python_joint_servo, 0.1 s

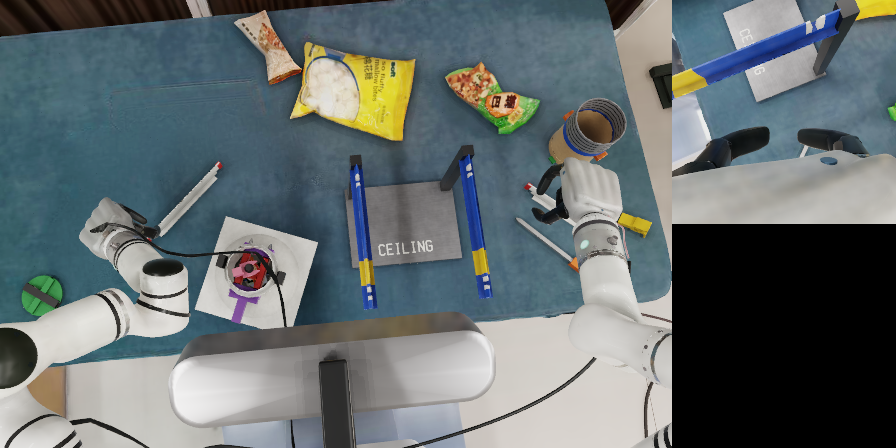R joints 85 -28 -25 -129 0 48 -13, 402 -353 238, 12 41 -91, 92 -38 -5, 23, tips 2 100 118, -13 122 146, -18 69 92, -34 75 80, -50 77 69. L joints -78 -66 -15 -95 -55 70 40, 458 290 144, 20 -45 -87, 63 74 -23, 21, tips -2 99 116, 17 120 145, 21 69 88, 37 74 78, 53 78 69. Camera 199 -6 1119, 22 -3 -97, -11 -99 0
right.servo_j([1.481, -0.494, -0.445, -2.253, 0.003, 0.836, -0.235])
right.gripper.move(0.023)
right.move_thumb(0.002, 0.100, 0.118)
right.move_index(-0.013, 0.122, 0.146)
right.move_middle(-0.018, 0.069, 0.092)
right.move_ring(-0.034, 0.075, 0.080)
right.move_little(-0.050, 0.077, 0.069)
left.servo_j([-1.364, -1.152, -0.255, -1.659, -0.965, 1.223, 0.700])
left.gripper.move(0.021)
left.move_thumb(-0.002, 0.099, 0.116)
left.move_index(0.017, 0.120, 0.145)
left.move_middle(0.021, 0.069, 0.088)
left.move_ring(0.037, 0.074, 0.078)
left.move_little(0.053, 0.078, 0.069)

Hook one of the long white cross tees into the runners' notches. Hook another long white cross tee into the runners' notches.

right.servo_j([1.413, -0.561, -0.445, -2.222, -0.024, 0.894, -0.197])
right.gripper.move(0.021)
right.move_thumb(0.001, 0.100, 0.119)
left.servo_j([-1.373, -1.255, -0.206, -1.602, -0.884, 1.250, 0.676])
left.move_middle(0.020, 0.069, 0.088)
